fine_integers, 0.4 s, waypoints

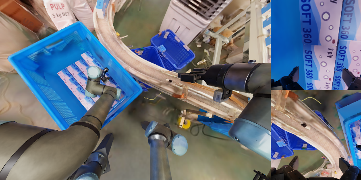R 375 -333 1130, 51 -1 -86, -1 100 -2, 87. L 678 90 698, 39 -3 -92, -41 89 -21, 87. Camera 287 4 1467, 21 -21 -96, -30 -94 14
37536,-33255,113030,-134,26115,-219,8739,67821,9035,69835,-6337,26809,-1765,8716

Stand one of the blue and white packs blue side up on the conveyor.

37536,-33255,113029,-135,26116,-220,8739,68260,9034,68364,-6456,26684,-1804,8716
